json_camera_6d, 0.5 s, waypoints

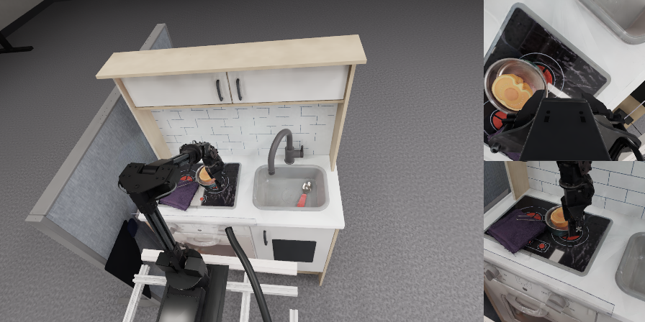R -80 61 868, 16 60 78, 52 62 -58, 45. Camera 764, -13 -64 -76
{"arm": {"position": [-0.080, 0.061, 0.868], "rotation": [0.836, -0.503, 0.218, 0.525, 0.620, -0.583], "gripper": 0.045}}

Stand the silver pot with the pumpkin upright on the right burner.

{"arm": {"position": [-0.189, 0.047, 0.910], "rotation": [0.931, -0.343, 0.122, 0.340, 0.697, -0.632], "gripper": 0.046}}
